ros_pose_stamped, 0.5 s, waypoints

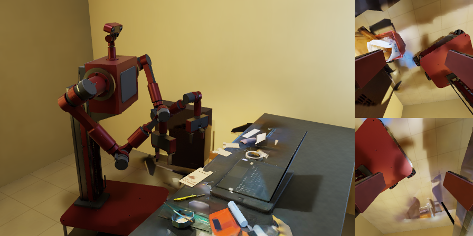R 364 -148 56, 0 0 -100, 84 -54 0, 92. L 499 165 58, 0 1 -100, -57 -82 -1, 92. Base. Camera 788 -1642 867, -21 92 -34, 97 22 0
right_pose: {position: {x: 0.3640, y: -0.1484, z: 0.0558}, orientation: {x: -0.879, y: -0.477, z: 0.001, w: 0.001}}
right_gripper: {position: 0.0916}
left_pose: {position: {x: 0.4991, y: 0.1647, z: 0.0575}, orientation: {x: -0.953, y: 0.301, z: 0.000, w: 0.004}}
left_gripper: {position: 0.0916}
base: {forward: 0.0000, left: 0.0000, turn_left: 0.000}

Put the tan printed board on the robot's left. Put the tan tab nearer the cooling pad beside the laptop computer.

right_pose: {position: {x: 0.3640, y: -0.1484, z: 0.0556}, orientation: {x: -0.879, y: -0.477, z: 0.001, w: 0.000}}
left_pose: {position: {x: 0.4990, y: 0.1650, z: 0.0573}, orientation: {x: -0.954, y: 0.301, z: 0.000, w: 0.005}}
base: {forward: 0.0233, left: -0.0113, turn_left: 0.010}
